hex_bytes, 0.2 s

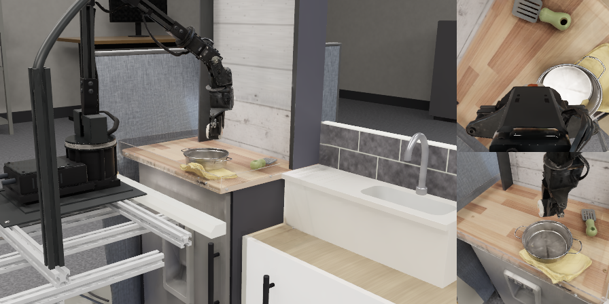R -22 239 1153, 5 97 24, -16 24 -96, 23. Camera 322, 0 25 97, 100 -1 0

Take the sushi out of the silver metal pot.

80E7208348068007C8C63
